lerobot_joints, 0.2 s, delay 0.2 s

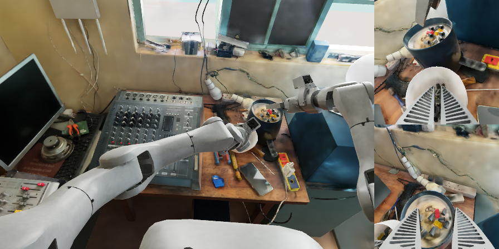R joints -7 -39 -21 -73 21 -61 31, 755 -336 201, 64 24 -73, 34 -94 -1, 75. L joints -2 1 72 -67 -45 48 18, 648 -205 104, 61 -37 -70, -72 -63 -30, 10. Camera 1 36 888, 66 1 -75, 5 -100 3
{"right_j1.pos": -7.2, "right_j2.pos": -39.1, "right_j3.pos": -20.6, "right_j4.pos": -72.6, "right_j5.pos": 21.5, "right_j6.pos": -60.5, "right_j7.pos": 31.1, "right_grip.pos": 62, "left_j1.pos": -2.2, "left_j2.pos": 1.0, "left_j3.pos": 72.4, "left_j4.pos": -67.4, "left_j5.pos": -45.2, "left_j6.pos": 47.7, "left_j7.pos": 18.1, "left_grip.pos": 9}

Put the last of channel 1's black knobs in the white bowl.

{"right_j1.pos": -7.0, "right_j2.pos": -39.0, "right_j3.pos": -20.8, "right_j4.pos": -72.5, "right_j5.pos": 21.3, "right_j6.pos": -59.8, "right_j7.pos": 31.2, "right_grip.pos": 63, "left_j1.pos": -3.7, "left_j2.pos": -7.8, "left_j3.pos": 75.9, "left_j4.pos": -46.0, "left_j5.pos": -40.8, "left_j6.pos": 35.8, "left_j7.pos": 10.0, "left_grip.pos": 0}
